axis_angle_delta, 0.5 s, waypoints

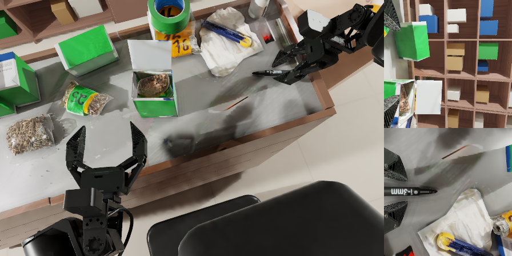R 439 -282 15, 15 51 -85, 96 -28 -1, 35. L 386 162 166, 97 -21 -10, -21 -98 3, 95. Camera 153 49 745, 26 -8 -96, -29 -96 0

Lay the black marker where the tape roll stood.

right position: -0.8 -2.7 7.5; rotation: 0.07 0.16 -0.98 0.2
left position: 0.0 0.0 0.0; rotation: 0.82 0.49 -0.30 0.4
